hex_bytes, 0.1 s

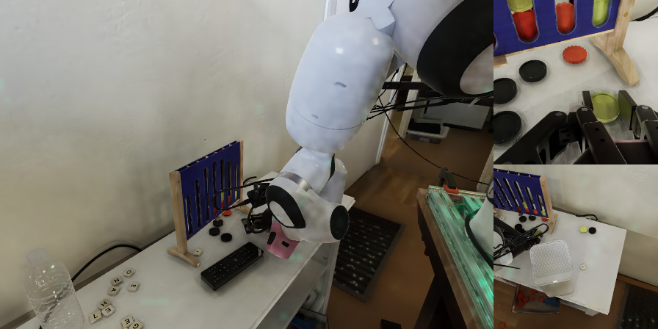R 9 501 687, -52 50 70, 80 0 60, 31. Camera 515, 0 42 91, 100 0 0

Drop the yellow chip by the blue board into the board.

8227FF7C07A17F883AFF2
